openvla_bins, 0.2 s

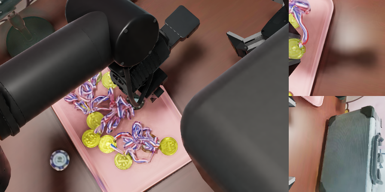R 182 -152 838, -60 -44 66, 69 -71 14, 107. L -6 -19 905, 0 19 98, 74 67 -13, 35. Camera 946, 0 -18 -98

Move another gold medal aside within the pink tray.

128 128 128 128 128 128 255 124 121 132 128 128 124 59
